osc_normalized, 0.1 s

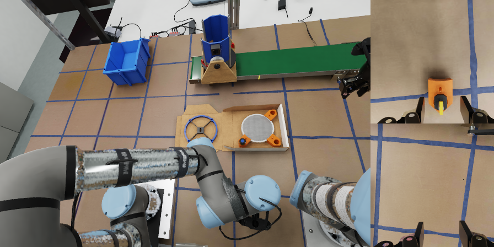R 417 -416 178, 0 0 -100, 12 -99 0, 47. L 50 -66 73, 0 0 -100, 7 100 0, 47. Camera -2 2 859, 40 24 -89, 9 -97 -22

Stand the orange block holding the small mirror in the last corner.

[0.000, 0.000, 0.000, 0.000, 0.000, 0.000, -0.06, 0.006, 0.000, -0.036, 0.000, 0.000, 0.000, -0.33]
